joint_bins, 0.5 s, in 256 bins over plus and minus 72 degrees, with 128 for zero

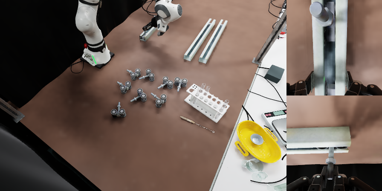R joints 37 25 10 -124 34 105 27, 147 -143 93, -81 -2 -59, 1 -100 3, 12. L joints -21 4 -41 -166 19 169 10, 138 220 28, 0 1 -100, -100 -1 0, 57. Camera 843 -1145 870, -36 46 -81, 84 54 -7

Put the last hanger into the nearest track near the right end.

129 130 129 132 129 128 131 107 128 128 128 128 128 128 128 94
